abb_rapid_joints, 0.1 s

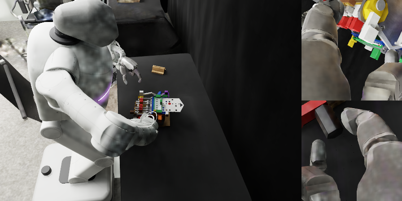R joints 111 -48 -60 105 87 -29 -26, 313 -111 86, 39 82 -43, 85 -13 51, 32, tips -47 -75 198, -44 -114 198, -24 -78 97, -5 -82 91, 16 -87 80. L joints 38 -78 3 110 -95 -40 13, 269 208 131, 9 -63 -77, 98 -6 17, 68, tips -54 57 200, -53 136 200, -25 77 99, -5 79 94, 14 83 85. Camera 259 -829 1058, 8 68 -73, 99 -12 0
T_ROB_R: MoveAbsJ [111.1,-48.3,-60.0,104.9,87.3,-29.5,-26.4], vmax, fine, tool0;
T_ROB_R: g_MoveTo 31.6;
T_ROB_R: Set_thumb [-47.2,-74.7,197.8];
T_ROB_R: Set_index [-44.2,-114.1,198.2];
T_ROB_R: Set_middle [-24.3,-77.8,96.6];
T_ROB_R: Set_ring [-4.5,-81.7,91.4];
T_ROB_R: Set_little [16.2,-87.3,80.5];
T_ROB_L: MoveAbsJ [38.0,-78.0,2.7,109.6,-95.4,-39.6,12.7], vmax, fine, tool0;
T_ROB_L: g_MoveTo 67.5;
T_ROB_L: Set_thumb [-54.1,56.9,199.8];
T_ROB_L: Set_index [-52.5,136.4,199.8];
T_ROB_L: Set_middle [-25.3,76.8,99.4];
T_ROB_L: Set_ring [-5.3,79.2,94.0];
T_ROB_L: Set_little [13.7,82.8,84.6];

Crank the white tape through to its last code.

T_ROB_R: MoveAbsJ [114.7,-52.3,-62.7,107.4,80.7,-26.3,-29.4], vmax, fine, tool0;
T_ROB_R: g_MoveTo 34.2;
T_ROB_R: Set_thumb [-47.2,-74.8,197.8];
T_ROB_R: Set_little [16.2,-87.4,80.4];
T_ROB_L: g_MoveTo 69.8;
T_ROB_L: Set_thumb [-54.0,57.2,199.8];
